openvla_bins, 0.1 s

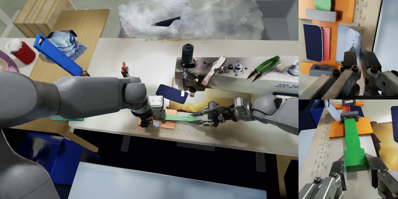R 188 86 886, -78 18 60, 13 -89 44, 30. L 11 113 874, 24 45 86, -10 89 -44, 8. Camera 870, -16 -44 -88

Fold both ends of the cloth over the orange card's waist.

128 128 128 128 128 128 0 128 125 129 128 128 128 0
